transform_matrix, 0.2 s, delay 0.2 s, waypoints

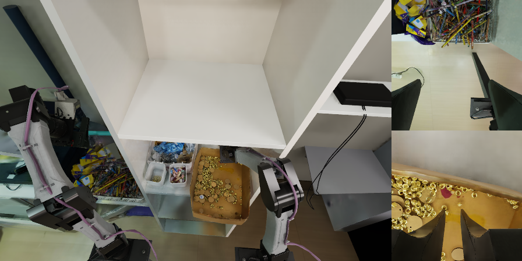R 430 -131 57, 54 6 -84, 11 -99 -1, 19. L 273 447 351, 50 3 -86, 0 -100 -3, 87. Camera -93 0 899, 64 3 -77, 7 -100 2
right matrix: 0.833 0.105 0.543 0.430 0.085 -0.994 0.063 -0.131 0.546 -0.006 -0.838 0.057; gripper: 0.019
left matrix: 0.863 0.002 0.504 0.273 -0.016 -0.999 0.031 0.447 0.504 -0.035 -0.863 0.351; gripper: 0.087

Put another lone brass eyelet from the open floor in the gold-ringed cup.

right matrix: 0.833 0.138 0.536 0.431 0.115 -0.990 0.076 -0.134 0.541 -0.002 -0.841 0.046
left matrix: 0.863 0.002 0.506 0.273 -0.017 -0.999 0.031 0.447 0.505 -0.035 -0.862 0.352
